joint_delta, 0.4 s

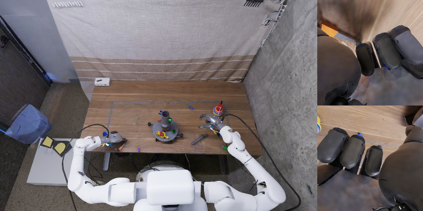R joints -88 -71 24 -128 5 -21 22, 491 -257 209, 8 45 -89, -96 28 5, 58, tips -56 -131 234, -56 -199 235, -22 -142 136, 2 -144 130, 17 -149 127. L joints 52 65 9 -74 59 -67 8, 406 360 15, -3 2 -100, 83 -56 -4, 72, tips -81 130 215, -84 217 215, -40 150 120, -16 154 117, 1 158 112. Camera -108 40 1402, 54 1 -84, -1 -100 -2

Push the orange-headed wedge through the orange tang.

R500500500500500500500502t500500500i500500500r500500500 L465516559511506508534516t498492499i499503499l500500500
